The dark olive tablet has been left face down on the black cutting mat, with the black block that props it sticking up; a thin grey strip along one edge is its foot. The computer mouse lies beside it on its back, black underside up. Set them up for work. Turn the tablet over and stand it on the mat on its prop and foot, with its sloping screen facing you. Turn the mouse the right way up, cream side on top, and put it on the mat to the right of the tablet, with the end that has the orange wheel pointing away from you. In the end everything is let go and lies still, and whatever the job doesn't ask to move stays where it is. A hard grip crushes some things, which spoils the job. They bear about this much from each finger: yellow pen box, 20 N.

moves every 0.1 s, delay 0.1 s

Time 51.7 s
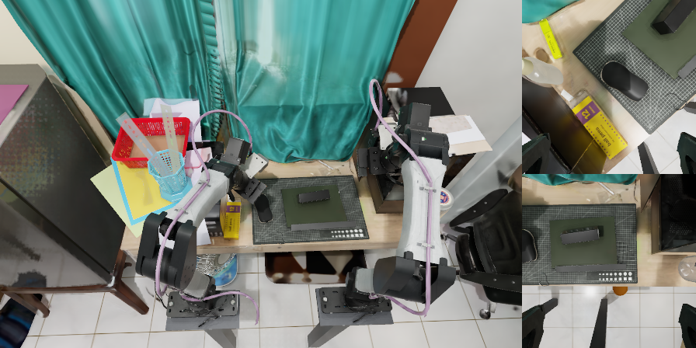C556 R576673371497588547600502504090 L491711381524586544575512435084

L525515513508511502494
L528516515508512501494
L535523514508514502500
L537528513507515502500
L538527513509516502500
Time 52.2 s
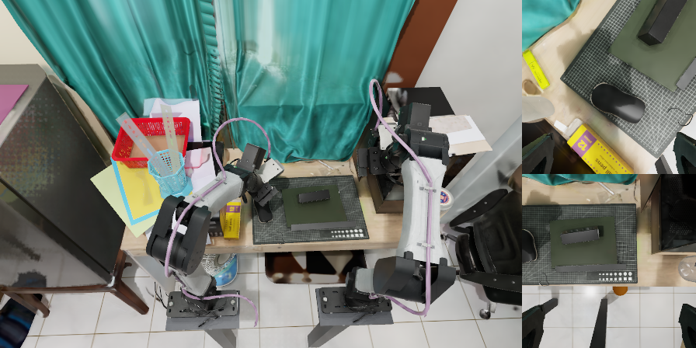C556 R576673371497588547600502504090 L502720385529584545563519425079

L537524514510515501500
L538523514510515501500
L538523513510515501500
L537522513510515501500
L538521514511515500495
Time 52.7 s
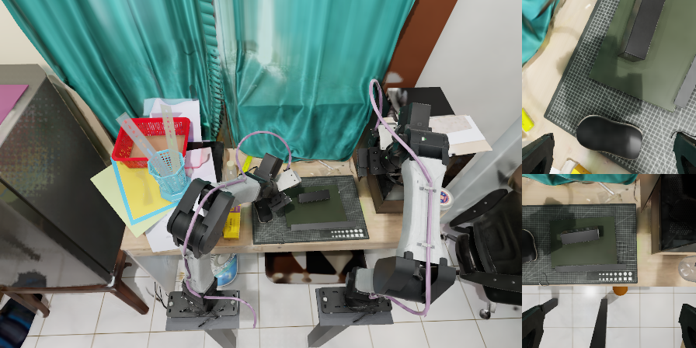C556 R576673371497588547600502504090 L516733387535583544547526415079

L539520515512515500495
L538516515511514499500
L539512516512514498500
L538509517512513497500
L536508515511512497500
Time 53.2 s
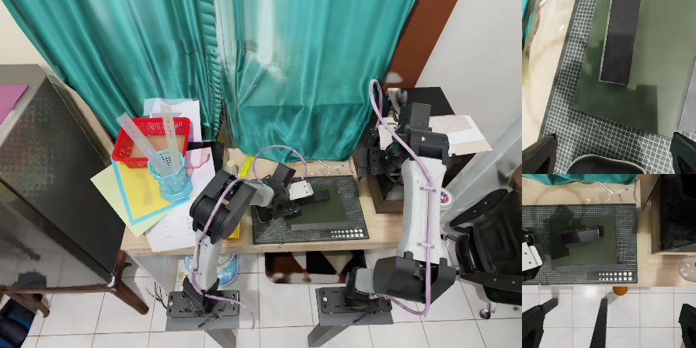C556 R576673371497588547600502504090 L527745389540580544531533411075

L529505512509510497500
L525503510508509497500
L523501509507508497500
L522502508506507497500
L521502506505506497500
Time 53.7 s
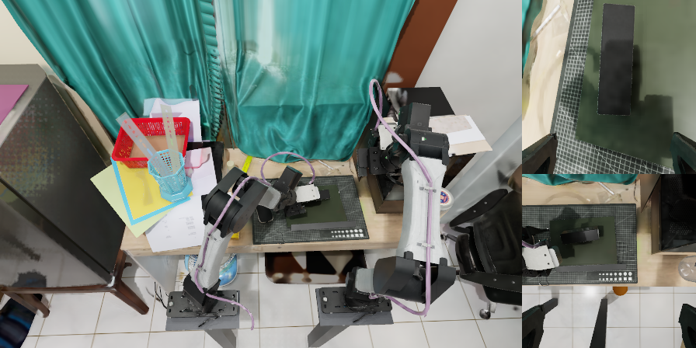C556 R576673371497588547600502504090 L534750392545577546522541411075

L519502505504506497500
L518501504504506498500
L517501504503506498500
L518502504503506497500
L516501503503505497500
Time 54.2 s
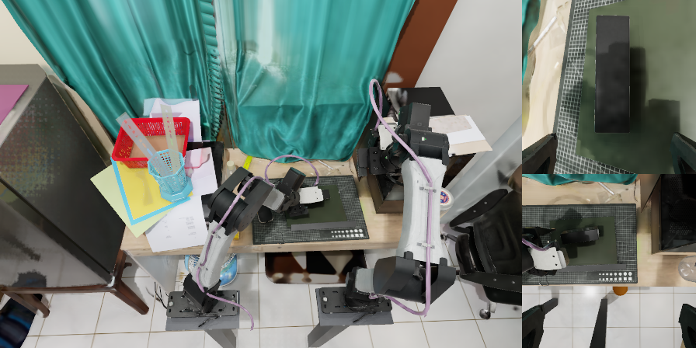C556 R576673371497588547600502504090 L537752393547575547518544412075

L513500502502504497500
L511498501501503497500
L510498502501503497500
L510498502501503498500
L510498501501503498500
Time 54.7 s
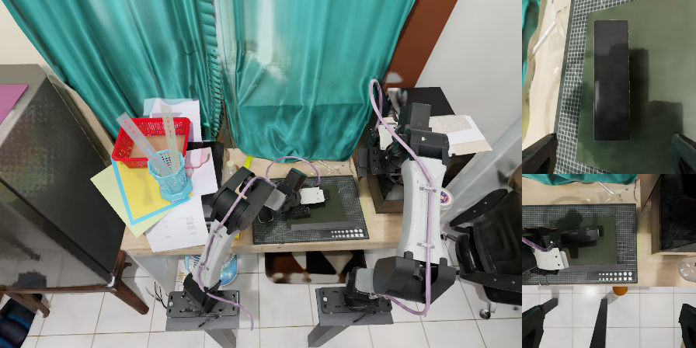C556 R576673371497588547600502504090 L539752393548575547516545412075

L508498501
L506499500
L503500500
hold
hold
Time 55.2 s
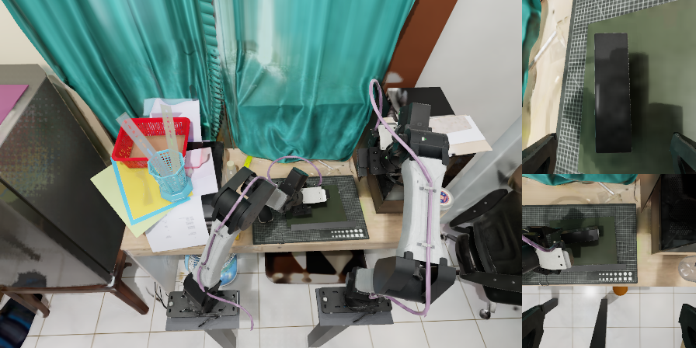C556 R576673371497588547600502504090 L541752394550573546515545412075

hold
L507511506
L514521512
L515523512
L512522511
L510516511
